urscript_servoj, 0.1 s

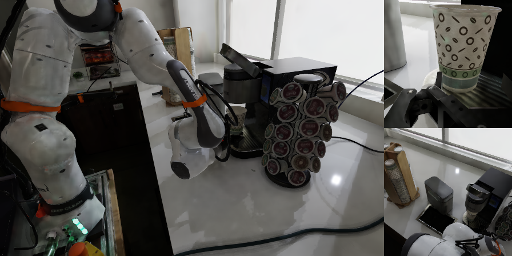R joints 30 28 -40 -141 145 101 23, 620 14 75, 88 46 -14, 46 -89 0, 76. Camera 204 -541 495, 33 80 -49, 90 -43 -9
servoj([0.5184, 0.4916, -0.6993, -2.4635, 2.5229, 1.7659, 0.4088])
rq_move(34)

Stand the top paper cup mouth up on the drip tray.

servoj([0.5260, 0.3557, -0.7564, -2.5648, 2.4118, 1.8092, 0.3835])
